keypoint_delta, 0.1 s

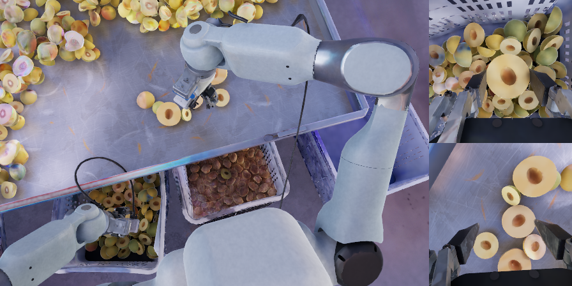R -54 948 400, -10 99 1, -84 -9 54, 79. L -298 1259 71, 15 98 8, -14 10 -98, 54. Camera 1438, 0 96 27, 100 0 0

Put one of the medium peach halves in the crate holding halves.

R495502510504500498499499506 L499516495499499500498502491
